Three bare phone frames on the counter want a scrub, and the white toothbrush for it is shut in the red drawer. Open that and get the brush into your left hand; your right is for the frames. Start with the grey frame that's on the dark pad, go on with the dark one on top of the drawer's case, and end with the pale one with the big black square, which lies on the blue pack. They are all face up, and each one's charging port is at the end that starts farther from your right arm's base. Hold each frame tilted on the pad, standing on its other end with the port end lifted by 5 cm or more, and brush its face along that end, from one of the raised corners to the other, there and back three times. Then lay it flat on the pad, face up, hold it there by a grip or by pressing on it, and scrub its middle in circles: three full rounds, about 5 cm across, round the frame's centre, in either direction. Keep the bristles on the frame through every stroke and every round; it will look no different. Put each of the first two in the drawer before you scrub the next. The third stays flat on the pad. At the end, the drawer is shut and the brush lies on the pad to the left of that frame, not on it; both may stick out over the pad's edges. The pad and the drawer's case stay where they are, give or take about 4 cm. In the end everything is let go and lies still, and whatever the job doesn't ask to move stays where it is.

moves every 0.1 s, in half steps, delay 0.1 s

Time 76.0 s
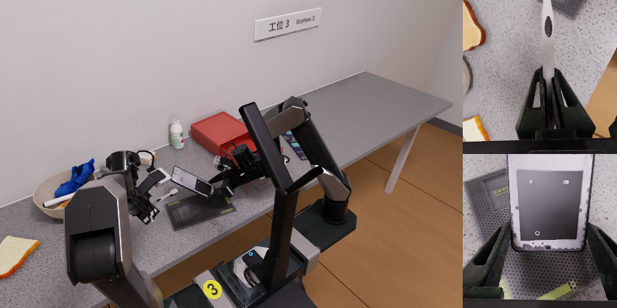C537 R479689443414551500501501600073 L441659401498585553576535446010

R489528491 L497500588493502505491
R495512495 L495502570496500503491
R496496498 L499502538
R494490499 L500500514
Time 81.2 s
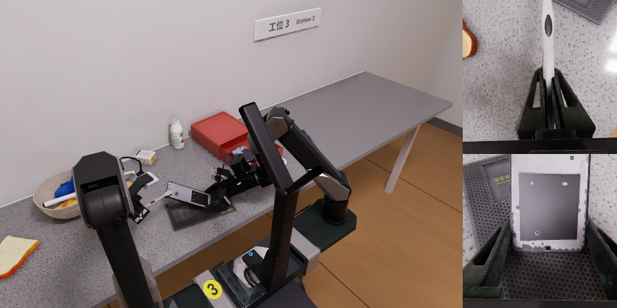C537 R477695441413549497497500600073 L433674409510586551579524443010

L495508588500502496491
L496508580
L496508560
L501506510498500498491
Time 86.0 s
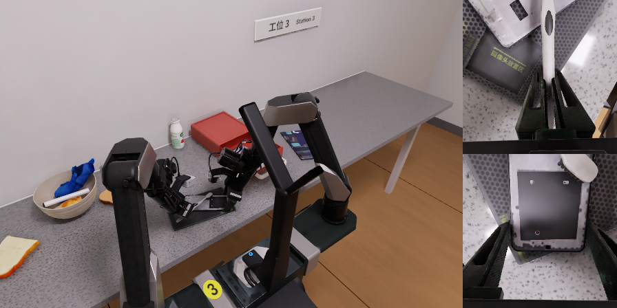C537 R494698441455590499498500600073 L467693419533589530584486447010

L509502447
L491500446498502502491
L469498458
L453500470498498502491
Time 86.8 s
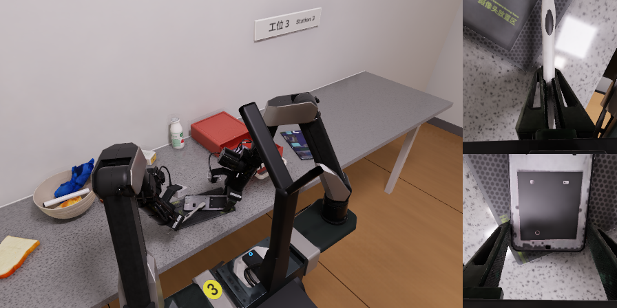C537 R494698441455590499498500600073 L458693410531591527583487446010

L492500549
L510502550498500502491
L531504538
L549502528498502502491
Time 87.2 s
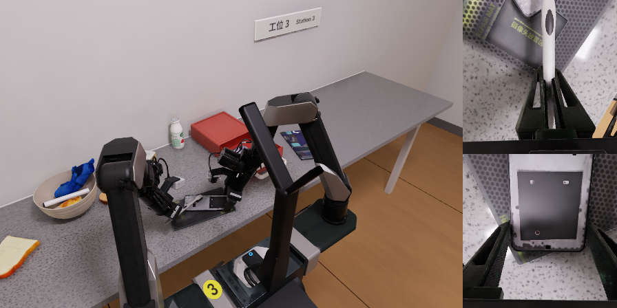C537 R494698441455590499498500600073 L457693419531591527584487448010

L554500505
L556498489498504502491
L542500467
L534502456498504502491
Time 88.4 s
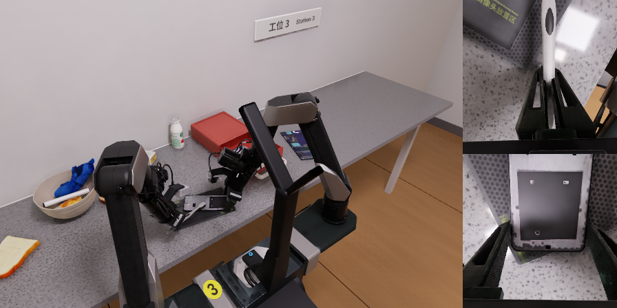C537 R494698441455590499498500600073 L458693410528593522583488446010

L492500551498500502491
L510502550
L533504538498502502491
L547502526
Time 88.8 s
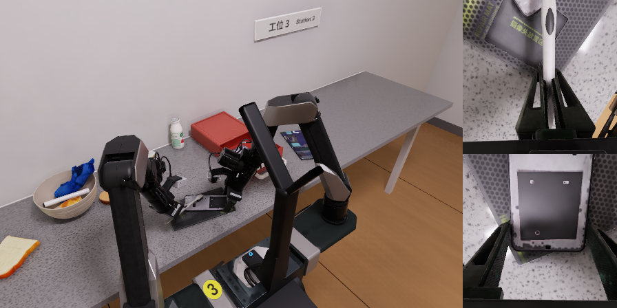C537 R494698441455590499498500600073 L457693419528594522584487447010

L554500505496504501491
L554498489
L542500467
L532502454498502502491
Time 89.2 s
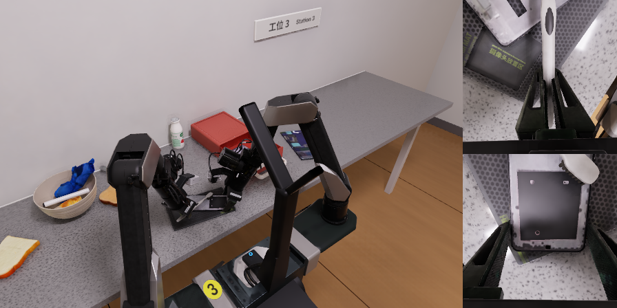C537 R494698441455590499498500600073 L466693420527594520584487447010

L506502448
L491500446498502502491
L469500458496502501491
L455498470
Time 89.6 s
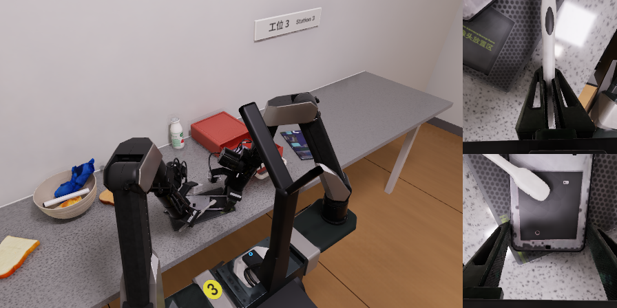C537 R494698441455590499498500600073 L467694410526595518583487446010

L447500491498498502491
L447502505498498502491
L456500529498498502491
L468500542496498501491
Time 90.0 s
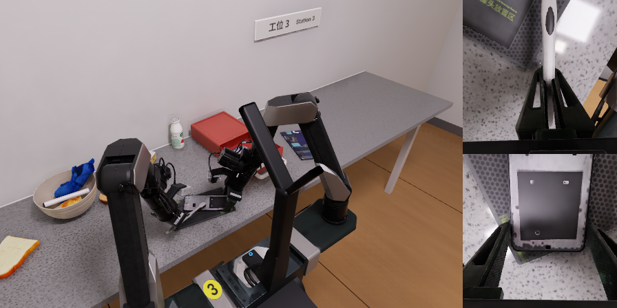C537 R494698441455590499498500600073 L458693410525595517583488446010

L486484532
L494470513
L502466502504484500491
L504470502508470499491
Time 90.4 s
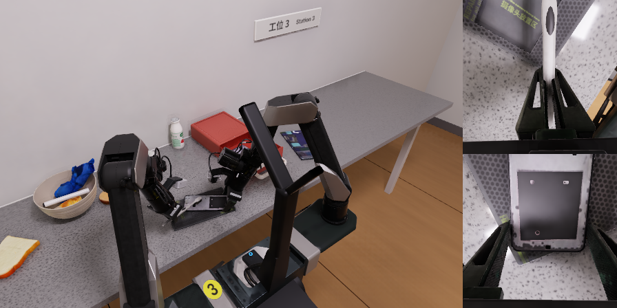C537 R494698441455590499498500600073 L455689414524596516586486451010

L508484497510456499491
L511496495510444499491
L515504492512438500491
L515508492512436500491
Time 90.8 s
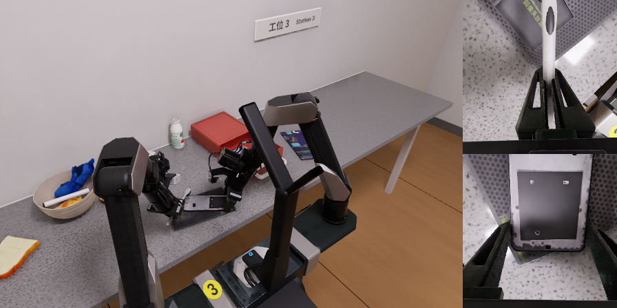C537 R494698441455590499498500600073 L456688415517594530598488483010

L515510490512444500491
L515508492510450499491
L513506492506466501491
L511504495504482500491
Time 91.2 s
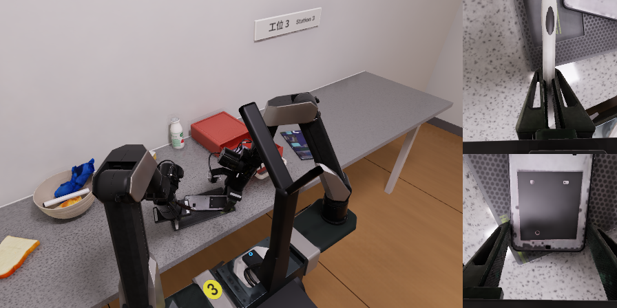C537 R494698441455590499498500600073 L458690413501591540596488526010

L504500499504492500491
hold
hold
hold
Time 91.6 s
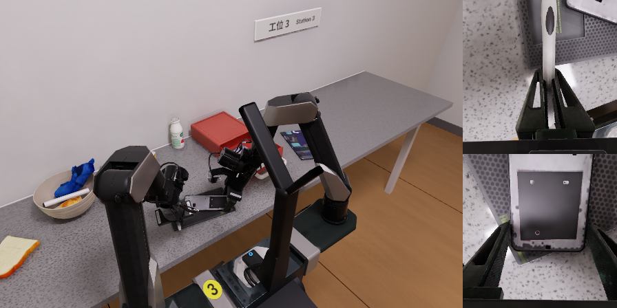C537 R494698441455590499498500600073 L458690413499591542595488529010

hold
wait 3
R500498500500500500514 L500512498496500501491
R500496500500500500505 L500522496490502503491
R498492502500500500513 L502532496487502504491
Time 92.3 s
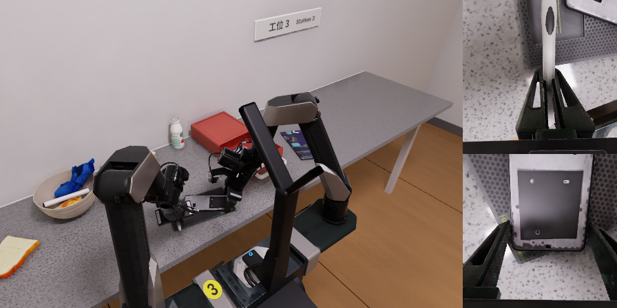C537 R494698440456590499498500600079 L458691413499591541595488529010

R498488502500500502509 L500536496487502504491
R500488502500500502506 L502530496492502503491
R498490502 L500524498
R496490501 L500514500498502500523
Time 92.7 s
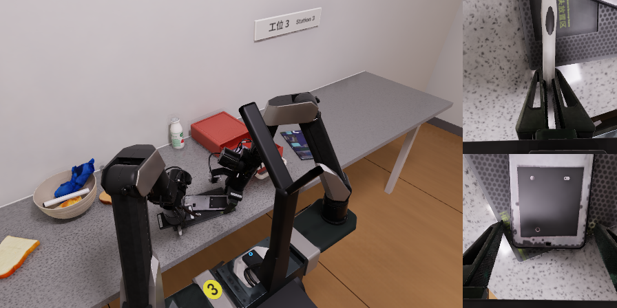C537 R494698440457590499498500600089 L458696412497593535595492529010

R496492501 L498508498496502500523
R496492503 L498504500498500500518
R494492503
R496494501
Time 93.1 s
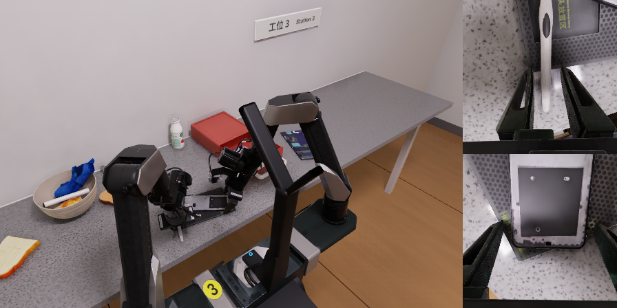C537 R494697440457590499498500600089 L458697413497594535595492529032

R498496500 L500504498
hold
hold
hold
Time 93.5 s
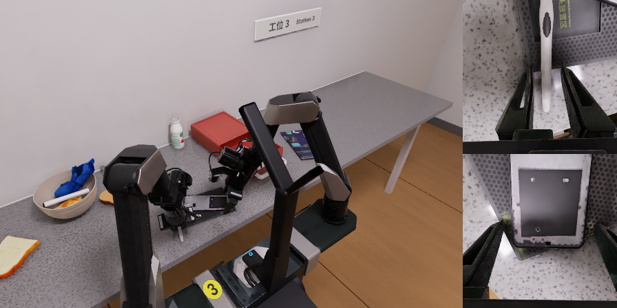C537 R494697440456590499498500600089 L458697412497594535595493529032

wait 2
R500478500 L500482498
R500458500 L500466496
R510428515502512502500 L499436494
R524410531501526504500 L498418488
R548418552503542508500 L494402469
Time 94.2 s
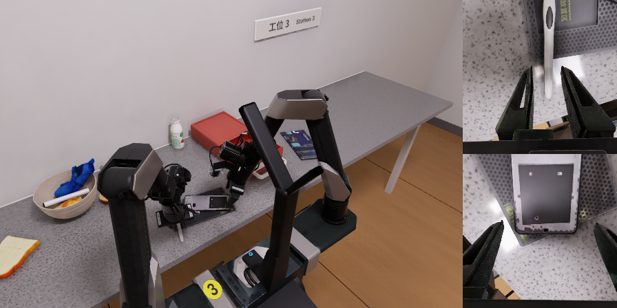C537 R498688442459591502505500600089 L458688410496594533595494529032

R564434569503554510500 L490394452
R577450574503560506500 L491414459
R581456575503560504500 L493440473
R581458575503560504500 L498472488
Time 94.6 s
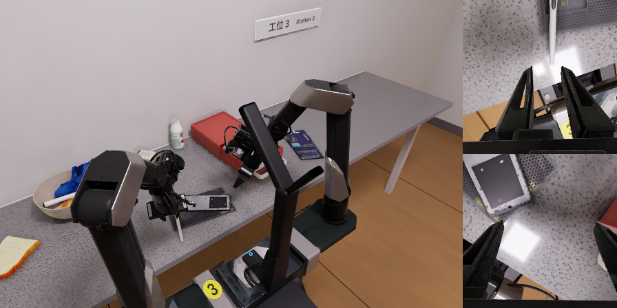C537 R511678455460589520544500590089 L456673402496594534595493529032

R583460575503560504500 L500488496
R589484580503554504500 L502496500
R596508587503548504500
R593544580502532502500
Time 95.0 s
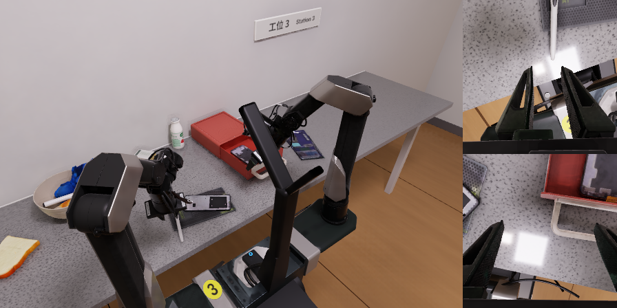C537 R527675470468588534573500569089 L455672401496594534595493529032

R582568573502516500500
R549556563498510498500
R515538554497510496500
R484518550499506496500
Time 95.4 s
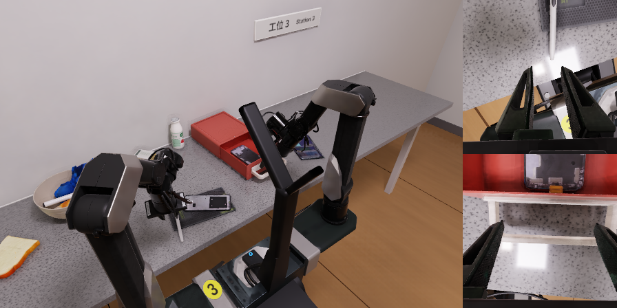C537 R536683480469588536576500565089 L456672401497594534595493529032

R470512547
R454510559
R442510573
R433510586
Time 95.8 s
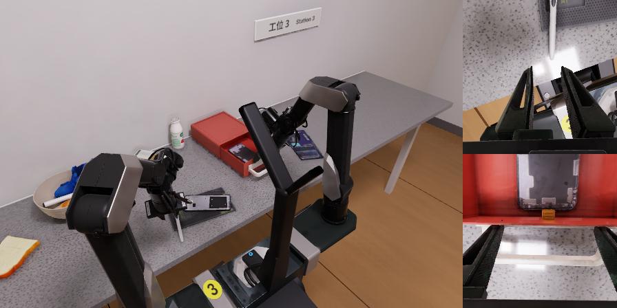C537 R528684492470588537577499564089 L456671401497594535595493529032

R433512586
R435514585
R435516583
R450516564
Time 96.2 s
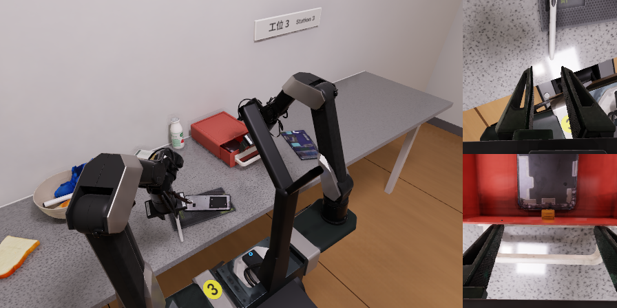C537 R517683506470588537577499564089 L456671401497594535595493529032

R464518546
R476516531
R480514528
R483512524
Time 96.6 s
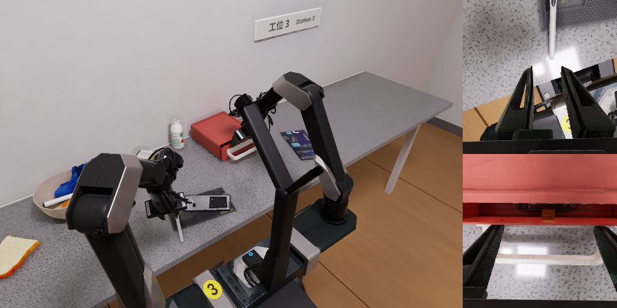C537 R509684514470588537577499564089 L456671401497594535595493529032

R485510522
R492510513
R497510508
R509506493
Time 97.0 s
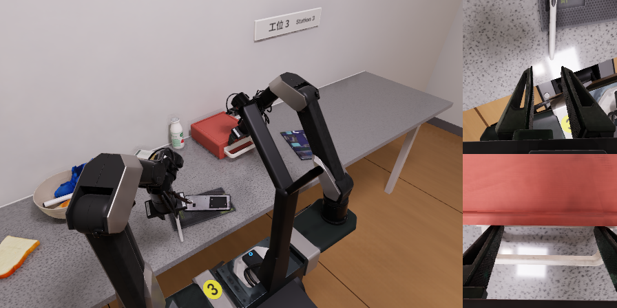C537 R507684517470588537577499564089 L456671401497594535595493529032

R518500482
R530480468
R538460456
R528422467
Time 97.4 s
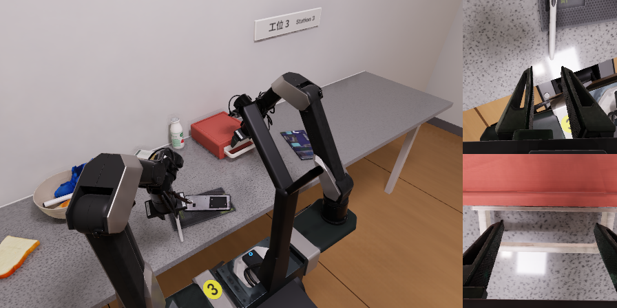C537 R511684513471589536577499564089 L456671401497594535595493529032

R517398480
R505410495505500505500
R500434500505500505500
R502468498
